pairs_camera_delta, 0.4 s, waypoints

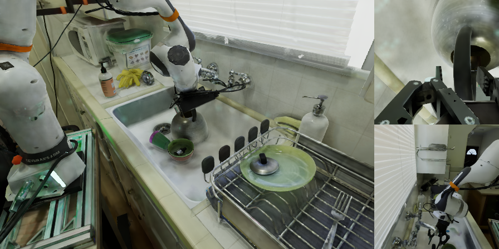R 23 -92 956, 14 36 92, -92 40 -1, 50. Camera 682, -5 -81 -58

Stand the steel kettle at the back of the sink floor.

position x=-2 y=-5 z=-8 rotation rx=+0.0 ry=+0.1 rz=-0.1 grip=-1
